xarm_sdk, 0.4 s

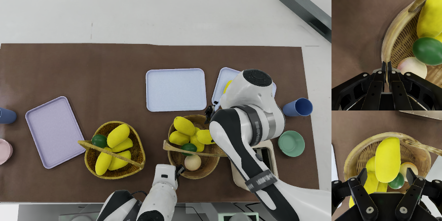R 480 -200 133, -34 9 -93, -92 -22 32, 79. L 323 -60 75, 22 -24 -95, 64 -70 33, 6. Camera 454 -4 851, 16 -2 -99, 0 -100 2
right.set_servo_cartesian([479.9, -199.8, 132.8, 161.2, 9.2, -79.8])
right.set_gripper_position(764)
left.set_servo_cartesian([322.8, -59.7, 75.3, 160.9, 0.0, 42.2])
left.set_gripper_position(59)

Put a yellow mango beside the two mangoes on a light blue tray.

right.set_servo_cartesian([473.3, -201.9, 131.2, 162.2, 9.0, -81.2])
left.set_servo_cartesian([322.9, -59.8, 75.4, 160.9, 0.0, 42.2])
left.set_gripper_position(0)
